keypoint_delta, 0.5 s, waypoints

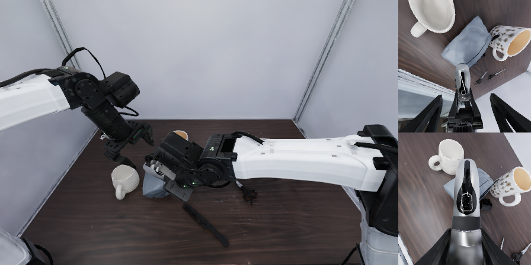R -65 434 302, -38 82 43, 45 -24 86, 44. L -168 365 349, 34 94 10, 48 -26 84, 77. Camera 578, 0 63 78, 100 0 0

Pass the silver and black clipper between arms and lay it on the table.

R500485502518485544479506469 L500503500497504492501497498
